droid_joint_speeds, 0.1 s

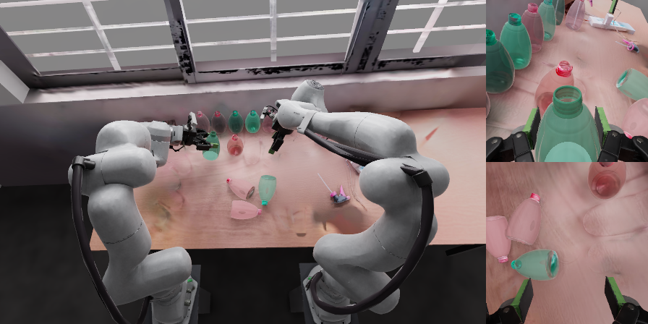R joints -44 23 59 -118 5 127 -62, 539 -108 199, -14 38 -91, 94 -25 -25, 88. L joints 19 32 -15 -113 -70 116 121, 608 148 142, 11 -90 -41, -92 -25 30, 69. Camera -107 8 1219, 49 1 -87, -1 -100 -2

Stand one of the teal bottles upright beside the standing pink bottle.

[0.00, 0.00, 0.00, 0.00, 0.00, 0.00, 0.00, 0.00, 0.15, 0.35, -0.09, 0.17, -0.11, -0.18, 0.72, 0.67]
